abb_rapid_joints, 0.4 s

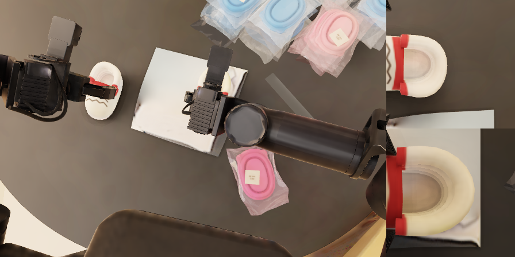R joints -70 -20 101 -102 -130 -1 -75, 401 35 33, 34 0 -94, 3 -100 1, 81. L joints -23 93 -46 -132 120 29 47, 335 333 95, 34 0 -94, -1 -100 0, 103. Camera 164 12 824, 18 6 -98, 30 -95 0
T_ROB_R: MoveAbsJ [-69.5,-20.2,101.4,-102.1,-130.0,-0.9,-75.3], vmax, fine, tool0;
T_ROB_R: g_MoveTo 80.5;
T_ROB_L: MoveAbsJ [-23.0,93.3,-45.7,-131.8,119.8,29.1,46.8], vmax, fine, tool0;
T_ROB_L: g_MoveTo 103.0;

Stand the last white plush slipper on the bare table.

T_ROB_R: MoveAbsJ [-71.2,-21.3,99.8,-105.0,-131.3,-0.5,-77.1], vmax, fine, tool0;
T_ROB_R: g_MoveTo 60.1;
